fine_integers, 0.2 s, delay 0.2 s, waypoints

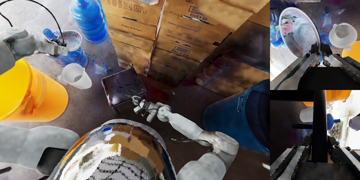R 330 116 283, 21 95 -22, 22 18 96, 30. L 452 513 542, 47 7 -88, -88 3 -47, 8. Camera 132 -2 1228, 27 7 -96, 27 -96 0
33012,11553,28259,4737,23880,19441,3048,45185,51317,54232,-19091,19320,-4057,848

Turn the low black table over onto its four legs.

32975,4273,22259,1628,21720,21187,0,45191,51314,54224,-19081,19343,-4060,0
